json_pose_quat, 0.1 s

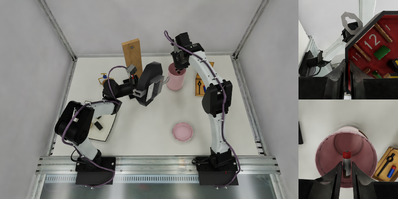R 500 -136 161, 48 18 -86, 31 -95 -2, 14. L 277 10 284, 15 -97 17, -13 15 98, 5. Camera -160 2 970, 49 3 -87, 0 -100 -3
{"right": {"position": [0.500, -0.136, 0.161], "rotation": [0.052, -0.952, -0.150, -0.263], "gripper": 0.014}, "left": {"position": [0.277, 0.010, 0.284], "rotation": [0.760, 0.643, 0.017, 0.100], "gripper": 0.005}}

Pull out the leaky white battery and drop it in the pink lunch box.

{"right": {"position": [0.502, -0.137, 0.178], "rotation": [0.046, -0.945, -0.155, -0.283], "gripper": 0.000}, "left": {"rotation": [0.760, 0.642, 0.017, 0.100], "gripper": 0.000}}
